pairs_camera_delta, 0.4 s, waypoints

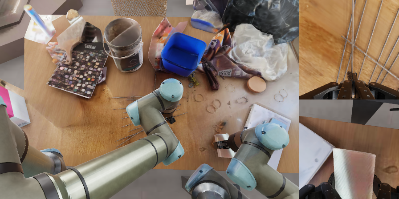R 346 214 718, 1 36 93, -100 8 -2, 65. L 73 83 779, 1 37 93, -55 -78 31, 3. Camera 794, -1 -36 -93

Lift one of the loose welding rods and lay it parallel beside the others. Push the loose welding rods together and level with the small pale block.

R: position x=+0 y=+0 z=+0 rotation rx=+0.0 ry=-0.1 rz=+0.0 grip=-17 | L: position x=+27 y=+46 z=-2 rotation rx=+0.1 ry=+4.6 rz=+11.6 grip=-1
